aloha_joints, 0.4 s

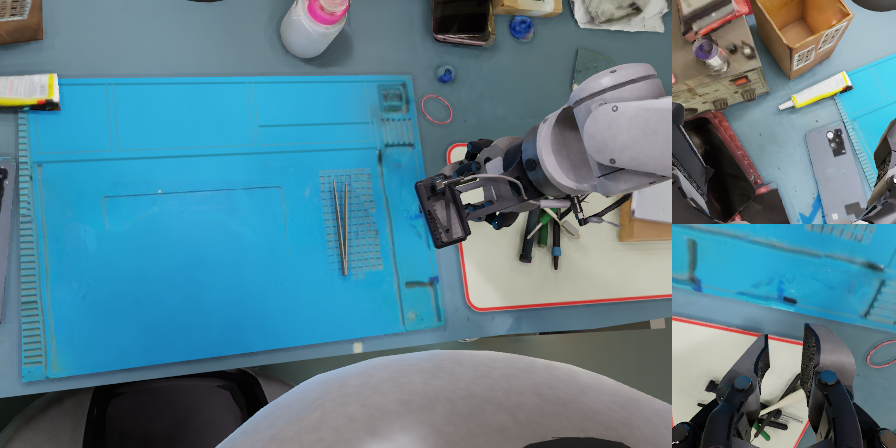R joints -146 52 108 -112 -39 -22 14, 298 -233 65, -6 19 -98, 96 28 0, 23. L joints 109 -79 -122 -134 51 -30 -61, 356 336 219, 78 -24 -58, -29 -96 -1, 121. Camera 141 191 852, 15 -33 -93, -6 -94 33
[1.898, -1.386, -2.123, -2.331, 0.891, -0.524, -1.060, 1.00, -2.546, 0.901, 1.879, -1.956, -0.681, -0.389, 0.252, 0.19]

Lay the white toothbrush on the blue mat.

[1.898, -1.386, -2.123, -2.331, 0.891, -0.524, -1.060, 1.00, -2.515, 0.794, 1.850, -1.946, -0.485, -0.308, 0.355, 0.19]
